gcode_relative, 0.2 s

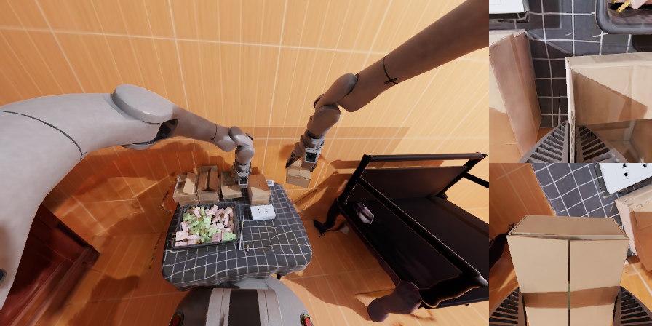R 610 -262 254, 40 -11 -91, 28 96 0, 106. L 658 33 101, 41 6 -91, -12 99 1, 5. Base. Camera 40 22 649, 83 -2 -55, 0 -100 4

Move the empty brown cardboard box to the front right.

T1 G91 G1 X0.0 Y0.0 Z0.0 A0.0 B0.0 C0.0 S65.9
T2 G91 G1 X-25.6 Y-7.0 Z34.7 A0.0 B0.0 C0.0 S2.5
